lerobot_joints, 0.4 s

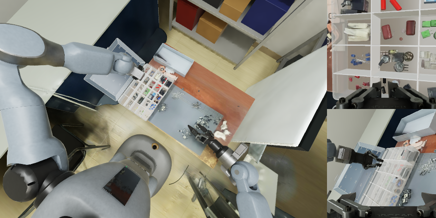R joints 4 14 -61 106 108 -26 -30, 415 -106 199, 22 90 -37, 45 -43 -78, 103. L joints 130 47 -55 -90 -46 18 19, 532 329 15, 29 -2 -96, -96 -2 -29, 11. Camera 297 -17 896, 14 11 -98, 58 -82 -1
{"right_j1.pos": 4.3, "right_j2.pos": 14.2, "right_j3.pos": -61.2, "right_j4.pos": 105.9, "right_j5.pos": 107.6, "right_j6.pos": -26.4, "right_j7.pos": -30.2, "right_grip.pos": 100, "left_j1.pos": 129.7, "left_j2.pos": 46.6, "left_j3.pos": -55.4, "left_j4.pos": -90.1, "left_j5.pos": -45.6, "left_j6.pos": 18.4, "left_j7.pos": 19.4, "left_grip.pos": 11}

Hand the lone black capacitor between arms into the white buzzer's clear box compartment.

{"right_j1.pos": 4.3, "right_j2.pos": 14.2, "right_j3.pos": -61.2, "right_j4.pos": 105.9, "right_j5.pos": 107.6, "right_j6.pos": -26.4, "right_j7.pos": -30.2, "right_grip.pos": 100, "left_j1.pos": 123.6, "left_j2.pos": 44.5, "left_j3.pos": -53.8, "left_j4.pos": -94.7, "left_j5.pos": -45.0, "left_j6.pos": 20.3, "left_j7.pos": 21.7, "left_grip.pos": 10}
